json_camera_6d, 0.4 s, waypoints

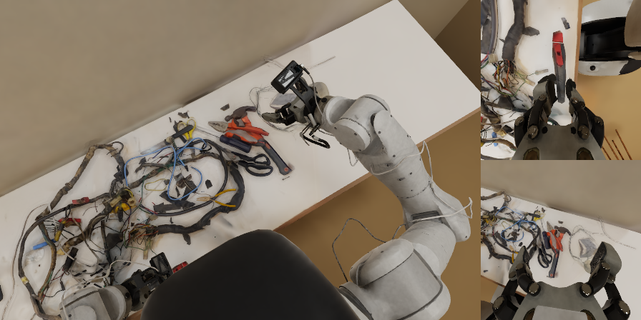R 96 -157 826, -62 -34 71, 66 -71 24, 120. L -222 332 873, 36 6 93, 51 82 -25, 17. Camera 1006, 0 -30 -95
{"right": {"position": [0.096, -0.157, 0.826], "rotation": [-0.425, -0.613, -0.666, 0.657, -0.715, 0.239], "gripper": 0.120}, "left": {"position": [-0.222, 0.332, 0.873], "rotation": [0.776, -0.570, -0.270, 0.514, 0.820, -0.253], "gripper": 0.017}}

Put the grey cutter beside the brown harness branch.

{"right": {"position": [0.096, -0.157, 0.826], "rotation": [-0.425, -0.613, -0.666, 0.657, -0.715, 0.239], "gripper": 0.120}, "left": {"position": [-0.305, 0.391, 0.869], "rotation": [0.785, -0.561, -0.264, 0.501, 0.825, -0.263], "gripper": 0.000}}
